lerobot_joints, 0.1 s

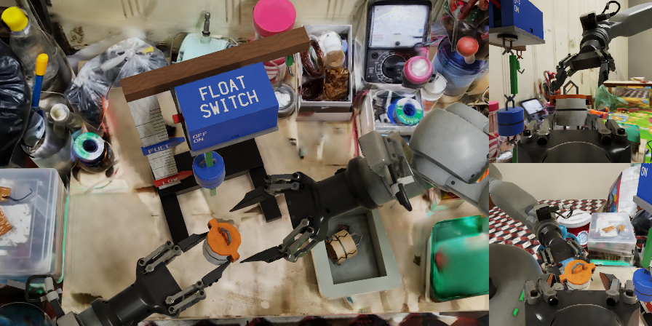R joints 6 30 -61 99 50 -2 -55, 351 -36 283, -19 85 -49, 98 16 -11, 73. L joints 80 -56 -7 -102 -20 -21 29, 346 -6 238, 53 -85 0, -85 -53 -1, 46. Camera 121 -30 1148, 36 -2 -93, -4 -100 0
{"right_j1.pos": 5.6, "right_j2.pos": 30.4, "right_j3.pos": -61.1, "right_j4.pos": 98.9, "right_j5.pos": 50.0, "right_j6.pos": -1.9, "right_j7.pos": -54.5, "right_grip.pos": 76, "left_j1.pos": 80.3, "left_j2.pos": -55.8, "left_j3.pos": -6.8, "left_j4.pos": -101.9, "left_j5.pos": -19.9, "left_j6.pos": -21.5, "left_j7.pos": 29.0, "left_grip.pos": 48}

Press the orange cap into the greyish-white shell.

{"right_j1.pos": 5.0, "right_j2.pos": 36.4, "right_j3.pos": -59.2, "right_j4.pos": 89.9, "right_j5.pos": 47.9, "right_j6.pos": 5.0, "right_j7.pos": -64.1, "right_grip.pos": 76, "left_j1.pos": 80.3, "left_j2.pos": -55.8, "left_j3.pos": -6.8, "left_j4.pos": -101.9, "left_j5.pos": -19.9, "left_j6.pos": -21.5, "left_j7.pos": 29.0, "left_grip.pos": 1}
